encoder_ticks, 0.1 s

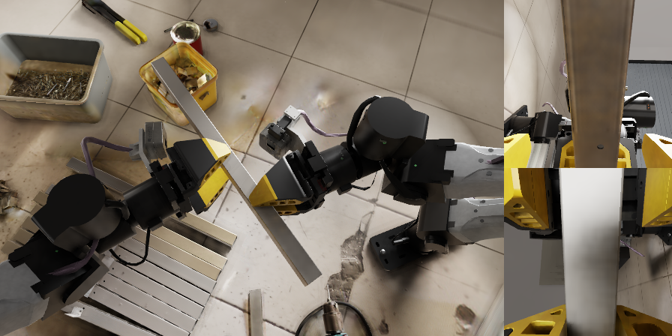R joints 50 60 27 32 -43 90, 119 -81 258, -6 100 -1, -2 -1 -100, 23. L joints -62 93 50 40 17 -90, 189 -52 251, 20 -98 -4, 2 -4 100, 67. Camera 0 -12 683, 36 -17 -92, -36 -93 3
2615,2734,2351,2414,1554,3073,23,1345,3102,2622,2501,2239,1021,67

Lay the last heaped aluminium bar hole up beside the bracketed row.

2614,2734,2350,2415,1554,3073,0,1343,3115,2633,2515,2232,1018,41
